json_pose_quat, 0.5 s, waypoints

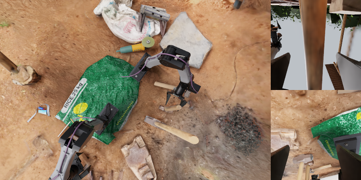R 70 -489 233, 1 3 -100, -95 31 0, 87. L 330 110 194, 13 -91 -39, 99 15 -1, 86. Camera 160 -84 1160, -10 14 -98, 81 58 0
{"right": {"position": [0.070, -0.489, 0.233], "rotation": [0.011, -0.586, 0.810, 0.008], "gripper": 0.087}, "left": {"position": [0.330, 0.110, 0.194], "rotation": [0.418, 0.541, 0.633, -0.365], "gripper": 0.086}}

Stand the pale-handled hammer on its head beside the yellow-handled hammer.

{"right": {"rotation": [0.010, -0.587, 0.810, 0.008]}, "left": {"position": [0.325, 0.136, 0.206], "rotation": [0.406, 0.547, 0.638, -0.359], "gripper": 0.087}}
